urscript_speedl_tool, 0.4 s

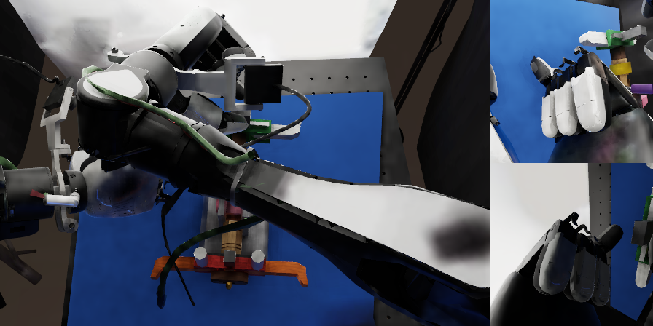R -8 539 357, 14 99 -4, -5 -3 -100, 28, tips 46 101 66, 49 47 72, 27 75 4, 40 74 -11, 54 71 -26. L -165 618 342, -12 88 46, 98 18 -9, 40, tips 28 -109 73, 29 -45 76, 13 -73 13, 26 -76 -3, 41 -77 -15. Camera 684, 0 89 46, 100 0 0

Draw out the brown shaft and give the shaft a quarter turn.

speedl(in_tool([-0.005, 0.000, 0.043, -0.02, 0.01, 0.00]), a=5) # right
rq_move(255) # right
set_thumb([0.001, -0.013, -0.003]) # right
set_index([-0.001, 0.010, -0.003]) # right
set_middle([0.000, 0.000, 0.000]) # right
set_ring([0.000, 0.000, 0.000]) # right
set_little([0.000, 0.000, 0.000]) # right
speedl(in_tool([0.000, 0.000, 0.000, 0.00, 0.00, 0.00]), a=5) # left
rq_move(128) # left
set_thumb([0.000, 0.000, 0.000]) # left
set_index([0.000, 0.000, 0.000]) # left
set_middle([0.000, 0.000, 0.000]) # left
set_ring([0.000, 0.000, 0.000]) # left
set_little([0.000, 0.000, 0.000]) # left
